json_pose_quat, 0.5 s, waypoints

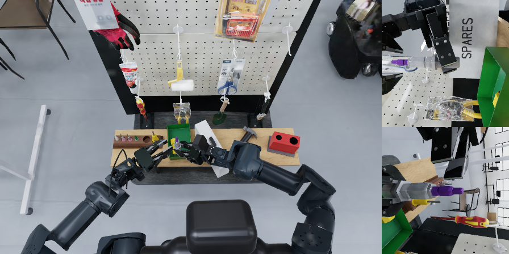R 438 118 275, 38 85 -37, 91 -41 -1, 20. L 415 158 356, 57 -82 0, 82 57 0, 30. Camera 15 48 1322, 44 1 -90, -1 -100 -2
{"right": {"position": [0.438, 0.118, 0.275], "rotation": [0.308, -0.697, -0.448, -0.468], "gripper": 0.020}, "left": {"position": [0.415, 0.158, 0.356], "rotation": [0.628, 0.324, 0.627, -0.328], "gripper": 0.030}}

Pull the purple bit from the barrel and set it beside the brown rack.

{"right": {"gripper": 0.000}, "left": {"position": [0.413, 0.157, 0.363], "rotation": [0.397, -0.004, 0.708, -0.584], "gripper": 0.028}}
